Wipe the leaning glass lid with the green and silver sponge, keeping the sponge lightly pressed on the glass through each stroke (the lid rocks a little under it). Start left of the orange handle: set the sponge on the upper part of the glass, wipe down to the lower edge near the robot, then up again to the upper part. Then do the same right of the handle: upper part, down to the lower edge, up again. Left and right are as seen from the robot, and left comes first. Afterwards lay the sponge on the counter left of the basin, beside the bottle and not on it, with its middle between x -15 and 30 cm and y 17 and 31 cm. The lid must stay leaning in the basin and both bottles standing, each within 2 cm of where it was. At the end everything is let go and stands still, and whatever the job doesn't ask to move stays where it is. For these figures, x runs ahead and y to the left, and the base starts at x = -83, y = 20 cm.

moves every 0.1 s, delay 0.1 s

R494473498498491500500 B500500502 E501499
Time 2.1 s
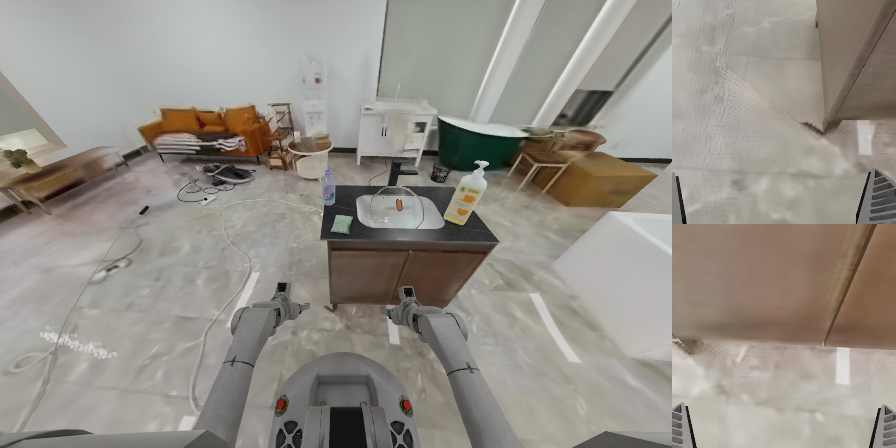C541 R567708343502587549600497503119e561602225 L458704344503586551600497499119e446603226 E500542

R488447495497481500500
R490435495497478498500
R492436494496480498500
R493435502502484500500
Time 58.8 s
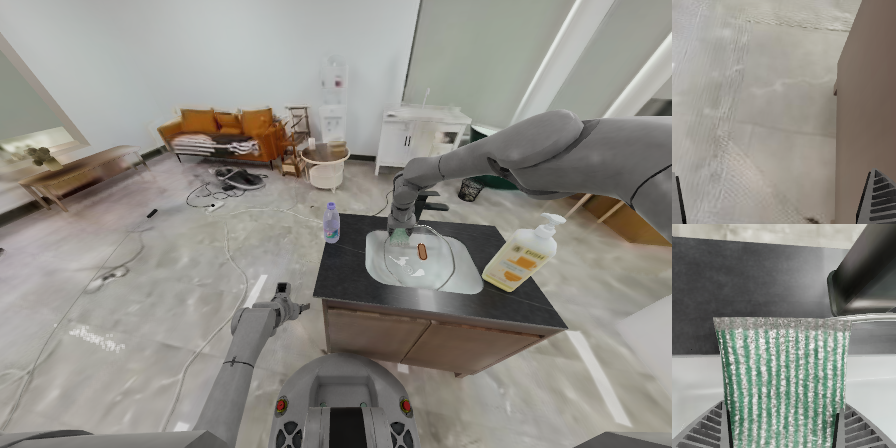C541 R570657410524592531596481482070e582535318 L452707351504586551600497497119e438606233 E500542

R497507493500499500500
R497508488
R500507486501500500500e519500494
R503506485502500499500e521501493
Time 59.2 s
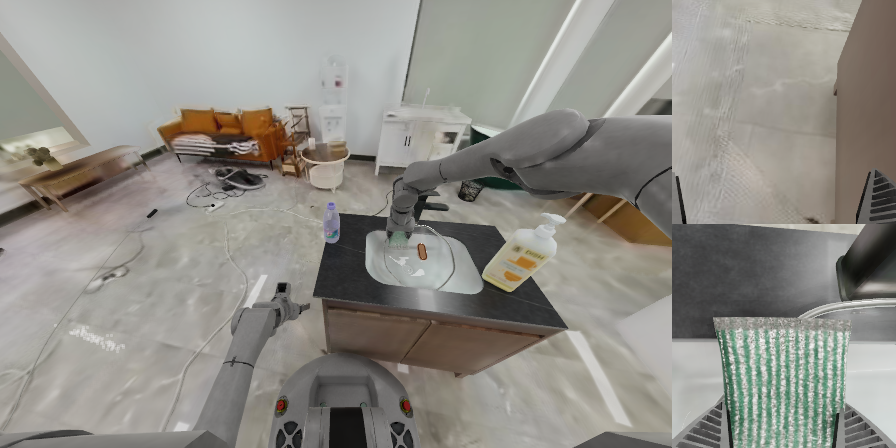C541 R569659407523592531597481483070e584535318 L452707351504586551600497497119e438606233 E500542

R503508487
R501507487501500500500
R500506486
R501506485501500499500
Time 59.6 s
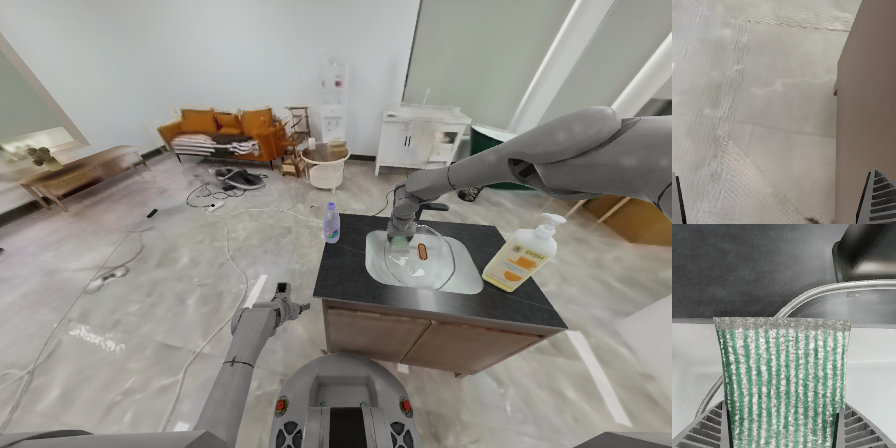C541 R569660403523591534597482483070e590535316 L452707351504586551600497497119e438606233 E500542

R502507484
R502508483501500499500
R502507484
R502508483501500499500
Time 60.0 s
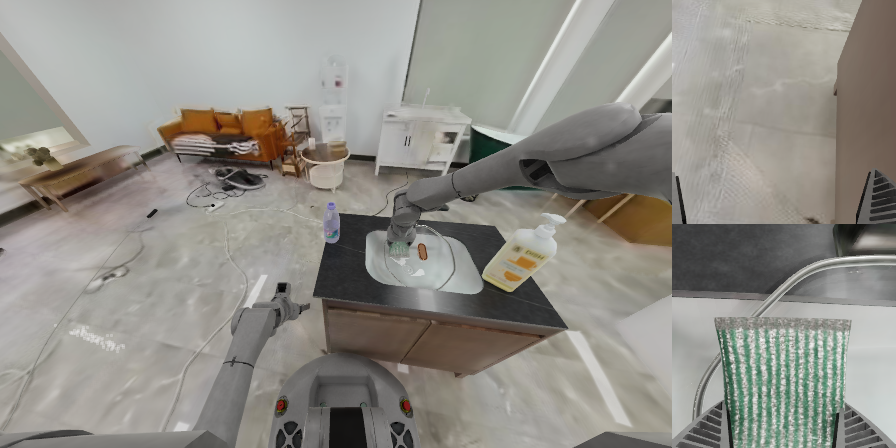C541 R568662399524590537597482482070e593533314 L452707351504586551600497497119e438606233 E500542

R503508482501499499500
R502509481501500499500
R503507486
R502507486500500499500
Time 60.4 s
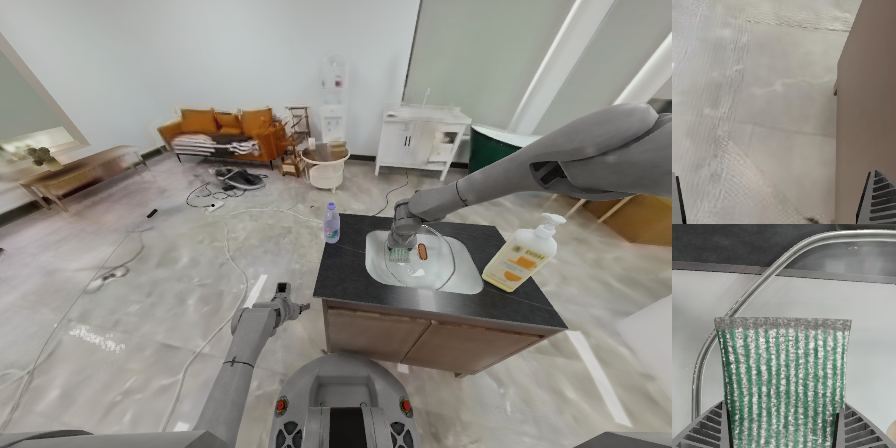C541 R568664394524589540597482482070e596533313 L452707351504586551600497497119e438606233 E500542

R503509485501499499500e502496500
R502510483501500499500e501495500
R500506487
R500508485500500500500
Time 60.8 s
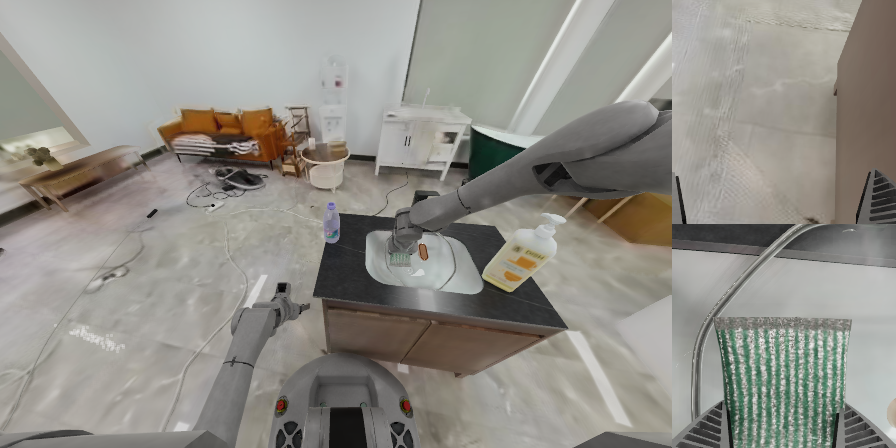C541 R568666390525587542597481482070e597532313 L452707351504586551600497497119e438606233 E500542

R501509484501500500500
R502510483501500499500
R502509487e497498502
R502509487500500499500e496497503
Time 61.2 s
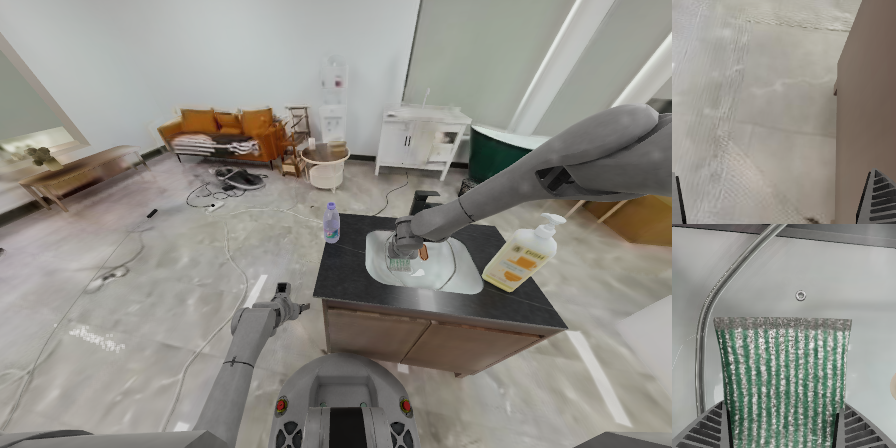C541 R567667385525586544597482482070e598532312 L452707351504586551600497497119e438606233 E500542

R501508486501499499500
R500509484
R501508487500500500500
R502508488
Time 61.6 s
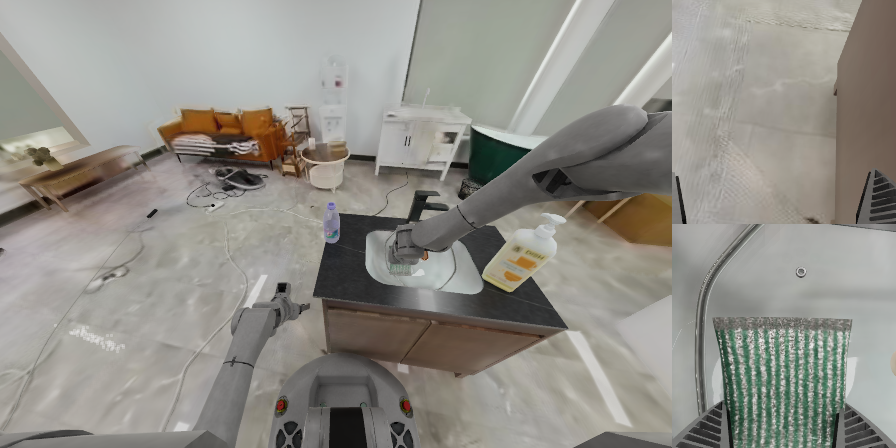C541 R567669382524585546597482482070e597532313 L452707351504586551600497497119e438606233 E500542

R502509488501500499500e495501503
R502509489e494501504
R500508489
R501507489
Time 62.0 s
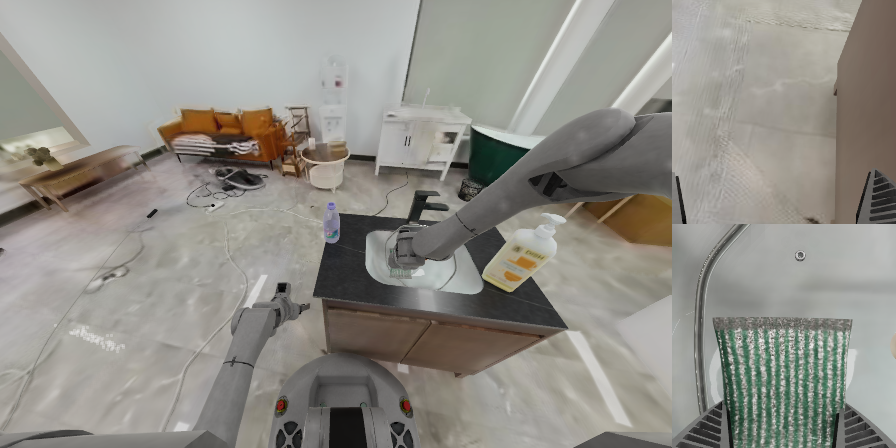C541 R567671379525584548597482482070e596532313 L452707351504586551600497497119e438606233 E500542

R501507489500500499500
R502507491
R502508491
R502507492
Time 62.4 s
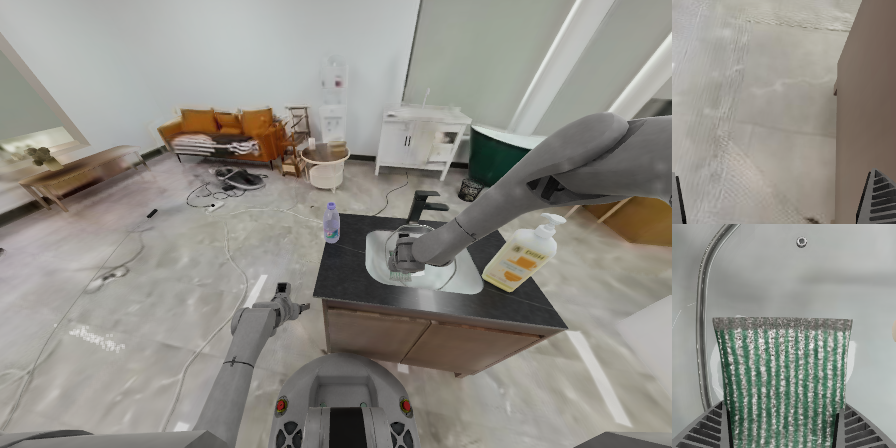C541 R566672377525584549597482482070e596533313 L452707351504586551600497497119e438606233 E500542

R502506491500500499500
R502506491
R502506492e496500502
R502506493e496499503
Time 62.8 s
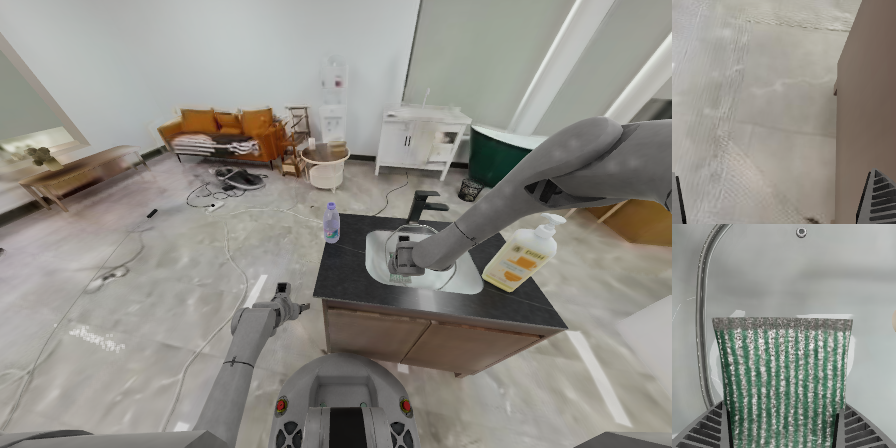C541 R566673376525583549597482482070e595534313 L452707351504586551600497497119e438606233 E500542

R501504494
R501504495
R502504495500500500500
R502504495
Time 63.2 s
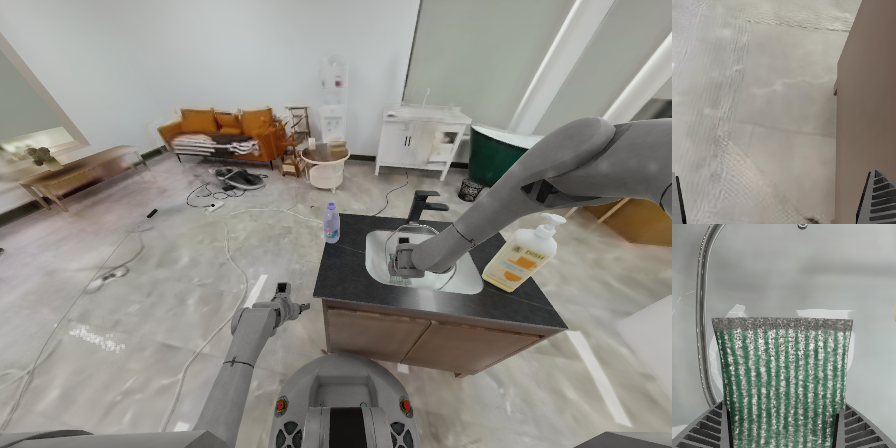C541 R566674375525583549597481482070e594534314 L452707351504586551600497497119e438606233 E500542

R502505494
R502505494
R502505494
R502506493
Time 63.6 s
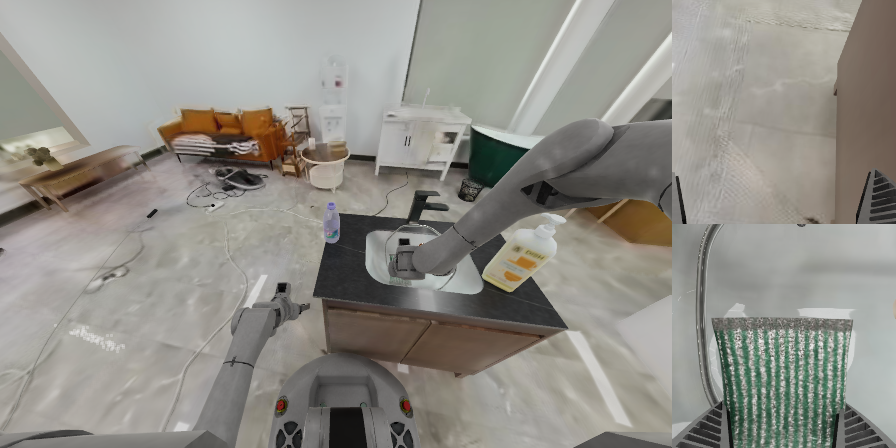C541 R566674374525583550597482482070e594535314 L452707351504586551600497497119e438606233 E500542

R502506493500499499500
R502505494
R502505494
R502504494
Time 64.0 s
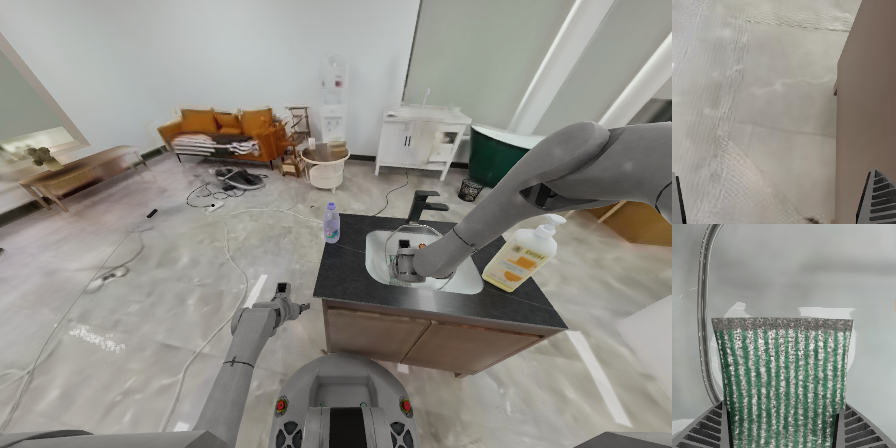C541 R566675374525582551597482482070e594535314 L452707351504586551600497497119e438606233 E500542

R503504494
R503503495
R500500500500500500500
R500500500
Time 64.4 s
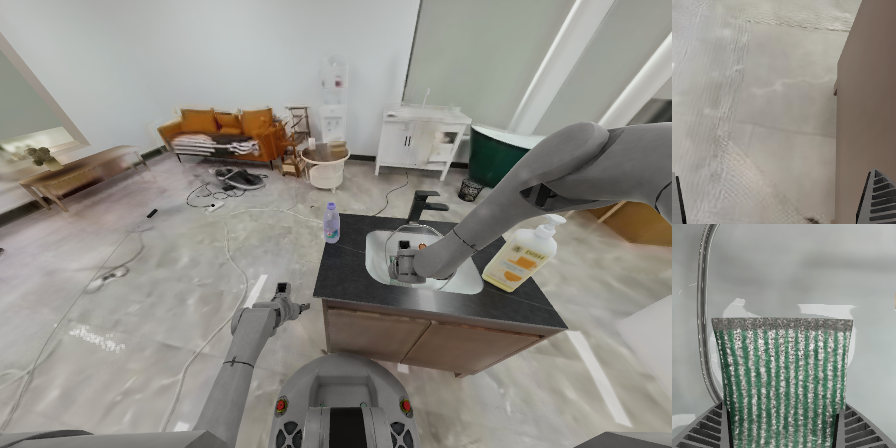C541 R566675373525583551597482482070e594535314 L452707351504586551600497497119e438606233 E500542

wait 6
R501497504498498500500
R502493508496497500500
R504489514497498500500
R505487518498500500500
R504485520498501501500
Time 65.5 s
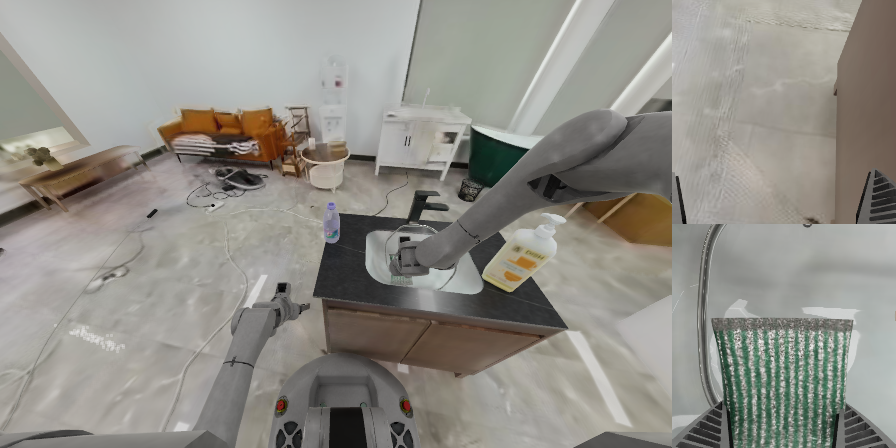C541 R567673375523585548597481486070e595531313 L452707351504586551600497497119e438606233 E500542

R503484522498501501500
R503483523497500501500
R503483524497500502500
R502485523
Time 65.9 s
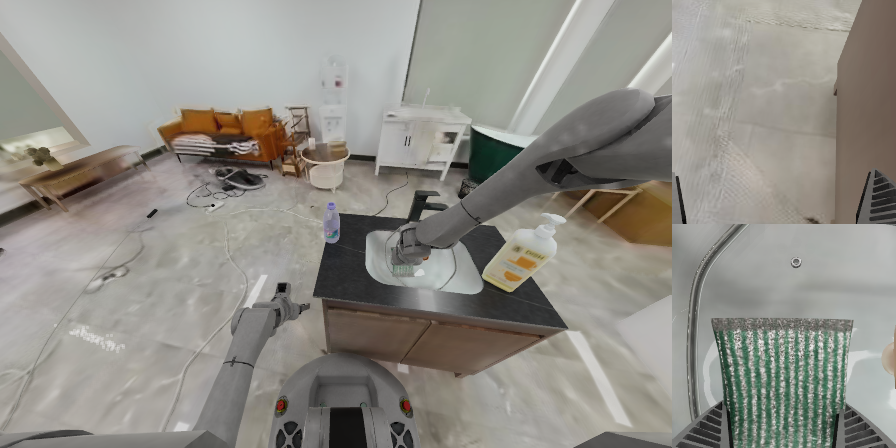C541 R569668381523587543597481487070e596527313 L452707351504586551600497497119e438606233 E500542

R501488519499501501500
R500490515498501501500
R499491513
R499493513498500501500e502502499
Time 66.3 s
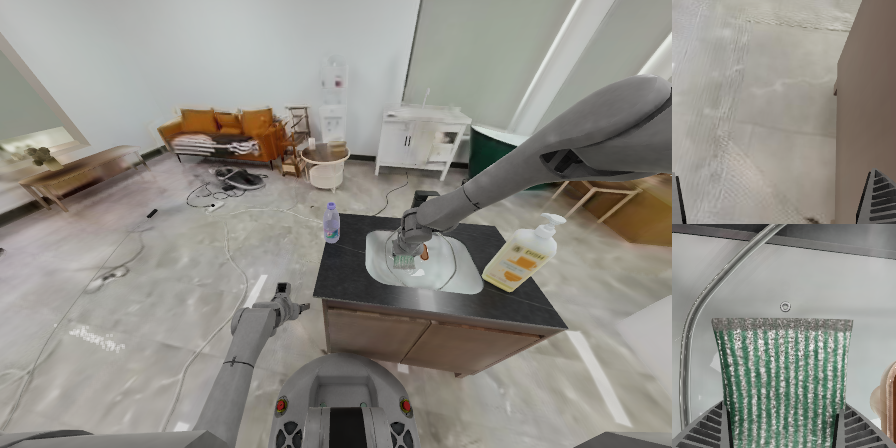C541 R571664387523588541597482486070e596525313 L452707351504586551600497497119e438606233 E500542

R499494515e501504500
R505497514497500501500
R501499510
R499497511
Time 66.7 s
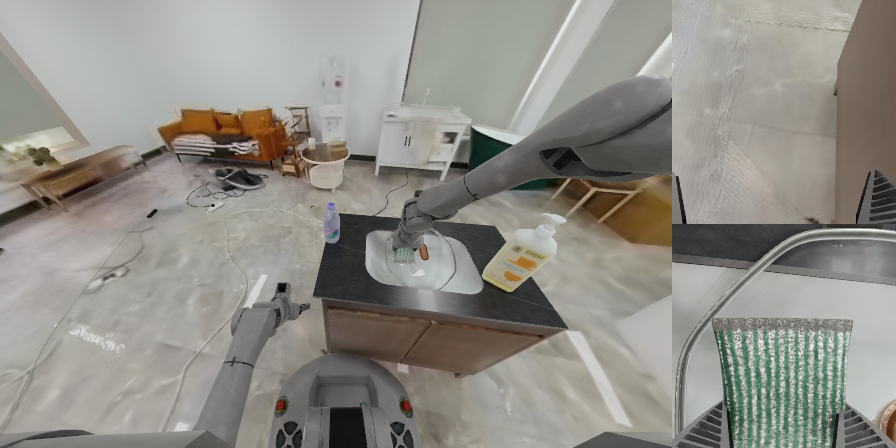C541 R572662393522590539598482487070e596525313 L452707351504586551600497497119e438606233 E500542

R498496512498500501500
R498494514497500501500
R498496510
R497497509498500501500e498508501
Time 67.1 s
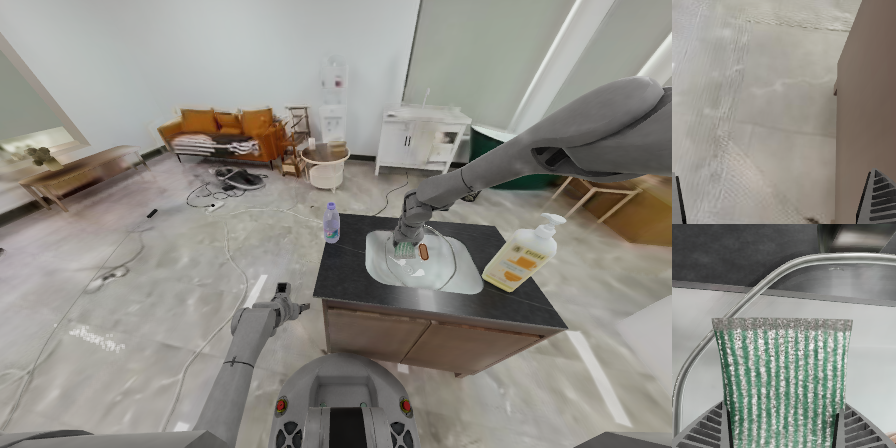C541 R573660398521591536598482487070e594526314 L452707351504586551600497497119e438606233 E500542

R496496511497501502500e496510502
R501498512
R499500512498500501500
R497499513497500501500
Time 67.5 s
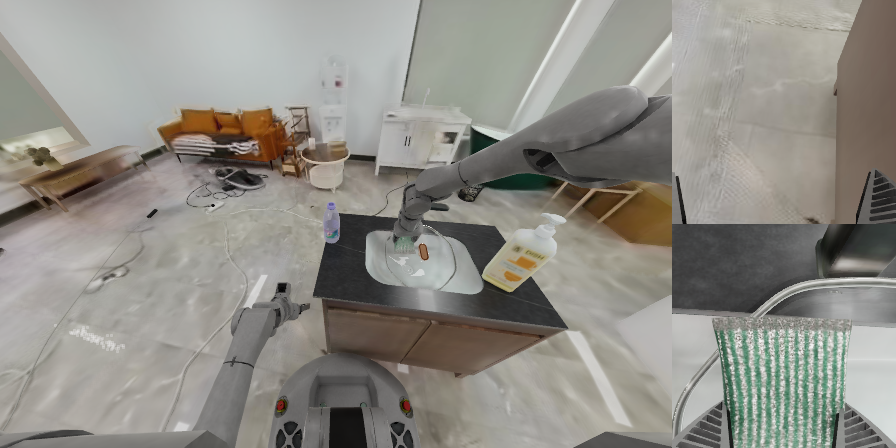C541 R574659402521592534598483487070e592529315 L452707351504586551600497497119e438606233 E500542

R496498510
R496498510
R495497511498500501500e490515503
R495498507e493514501
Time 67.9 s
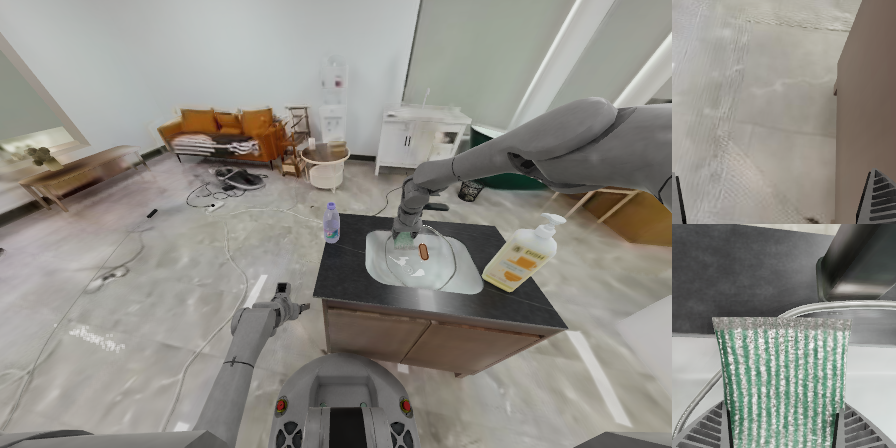C541 R574658407521592532598483487069e588532317 L452707351504586551600497497119e438606233 E500542

R500495497
R498486494
R497472495
R496464496
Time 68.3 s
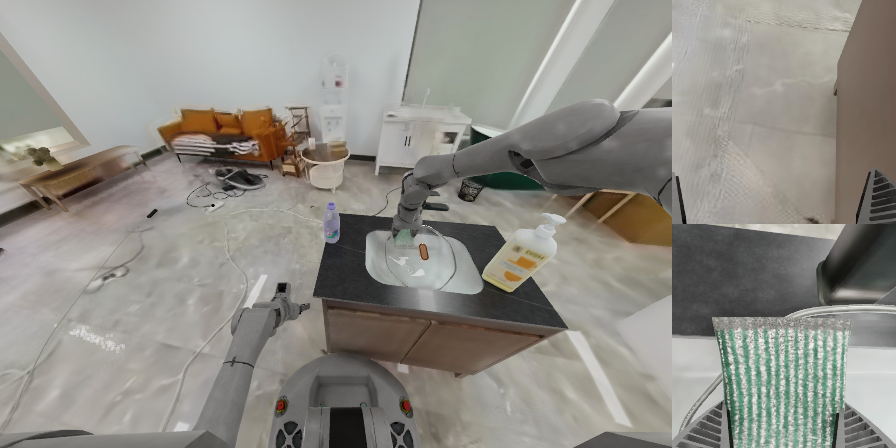C541 R574654406521593530598482488069e588532317 L452707351504586551600497497119e438606233 E500542

R497475499
R497490503
R498499503
R498500502
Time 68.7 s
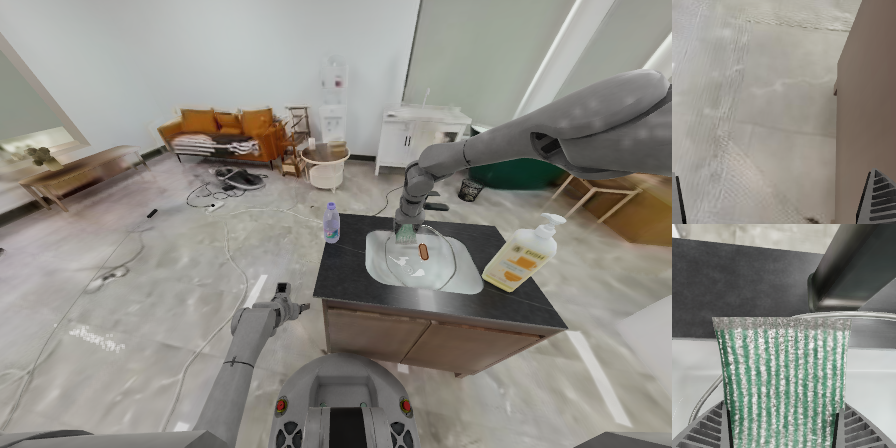C541 R574647405521593531598482487069e591526316 L452707351504586551600497497119e438606233 E500542

R500500500
hold
hold
hold
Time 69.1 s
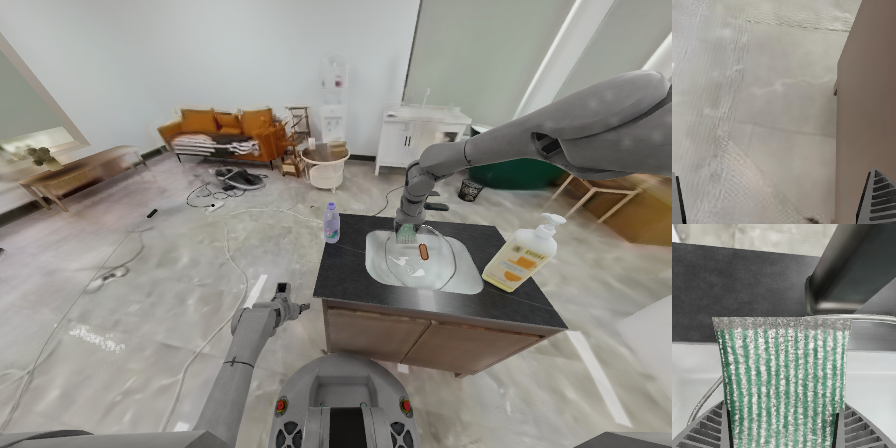C541 R574647406520593531598483487069e593525315 L452707351504586551600497497119e438606233 E500542

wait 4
R516490492500500503500
R532481483501499507500
R548483487501498510500
R553490495501497511500
R557497496501497511500
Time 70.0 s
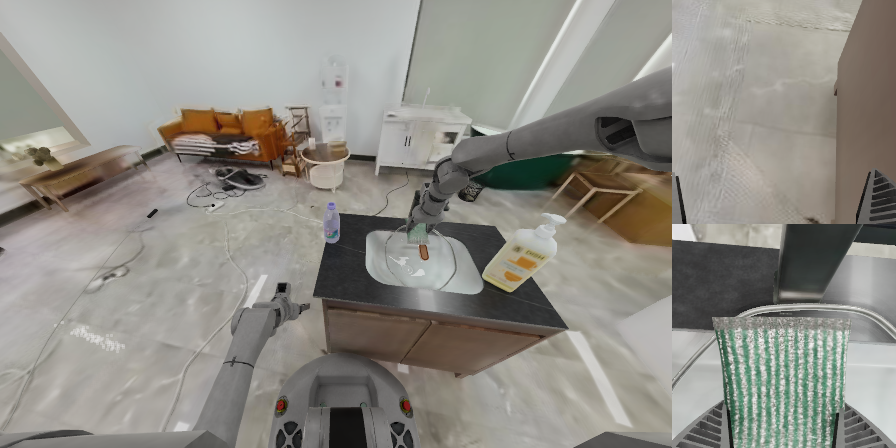C541 R586643401509594532599493492069e605520307 L452707351504586551600497497119e438606233 E500542

R557500497501497511500
R550515502501498508500
R541531506500499505500
R522536505
